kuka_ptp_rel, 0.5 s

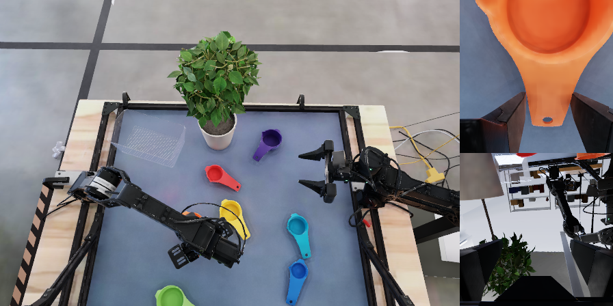R joints -21 7 0 2 -16 4, 44 -216 180, 9 99 -9, -99 10 9, 80. L joints -25 129 103 -69 -2 -148, -163 81 54, 7 5 -100, 55 -83 0, 35. Camera -314 1 1035, 43 0 -90, 2 -100 1

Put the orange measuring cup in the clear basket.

L: PTP_REL {A1 4.66, A2 -14.02, A3 -9.41, A4 -2.93, A5 -0.18, A6 31.58}
L: GRIP(0.0)
